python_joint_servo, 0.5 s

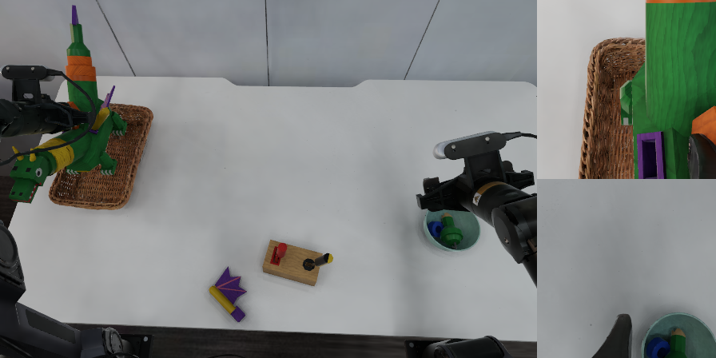R joints 10 57 -47 -17 44 4, 283 -305 276, 63 -6 -77, 16 -97 21, 81. L joints 24 101 -78 -27 40 41, 451 429 238, 62 -4 -79, -3 -100 2, 12. Camera -3 -1 855, 44 3 -90, 1 -100 -3
right.servo_j([0.169, 1.001, -0.822, -0.301, 0.776, 0.074])
right.gripper.move(0.081)
left.servo_j([0.412, 1.758, -1.368, -0.479, 0.694, 0.724])
left.gripper.move(0.012)

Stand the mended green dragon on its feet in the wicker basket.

left.servo_j([0.418, 1.774, -1.339, -0.506, 0.632, 0.767])
left.gripper.move(0.000)
